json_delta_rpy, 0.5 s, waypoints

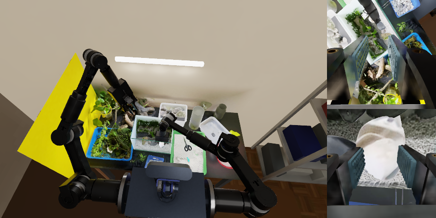R 426 53 58, 10 3 -99, -4 -100 -4, 37. L 413 214 519, 0 -26 -97, -79 59 -16, 25. Camera -118 14 1315, 57 3 -82, 7 -100 1

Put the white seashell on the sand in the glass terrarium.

{"right": {"position": {"x": -4.7, "y": 2.1, "z": -1.2}, "rotation": {"roll": 0.0, "pitch": 0.1, "yaw": -0.1}, "grip": 0.38}, "left": {"position": {"x": -1.0, "y": -3.8, "z": -2.1}, "rotation": {"roll": 0.1, "pitch": 0.1, "yaw": -0.4}, "grip": 0.31}}
